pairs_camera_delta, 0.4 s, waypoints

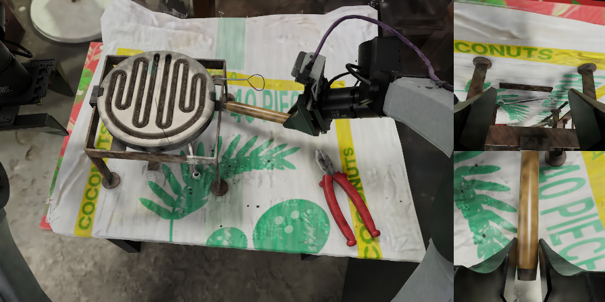R 133 -70 675, -80 -2 60, 35 -83 44, 24. L -321 -76 623, 3 45 89, -8 -89 45, 87. Camera 646, 2 -44 -90

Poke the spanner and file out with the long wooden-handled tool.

R: position x=+1 y=-2 z=+19 rotation rx=-1.1 ry=+1.1 rz=-5.8 grip=-1 | L: position x=+0 y=+0 z=+0
